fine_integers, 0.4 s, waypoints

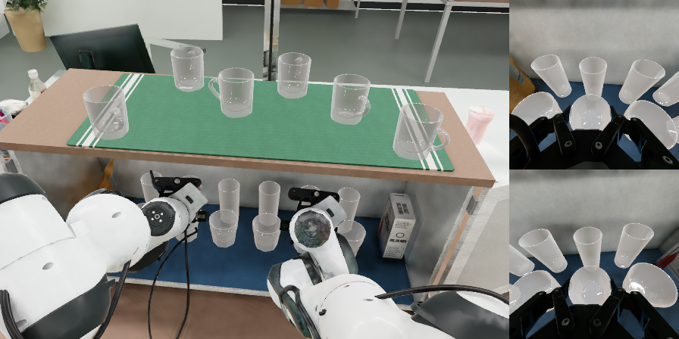R 620 -115 98, 71 -7 -70, -10 -99 0, 79. L 638 224 102, 72 2 -69, 4 -100 1, 80. Camera -177 1 903, 79 3 -61, 6 -100 2
61986,-11502,9800,28541,-1488,12067,7915,63754,22375,10239,-28811,-677,-12360,8011

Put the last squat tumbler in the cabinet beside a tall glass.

61836,-11710,9896,28539,-1484,12025,3859,63539,22590,10172,-28787,-632,-12251,4008
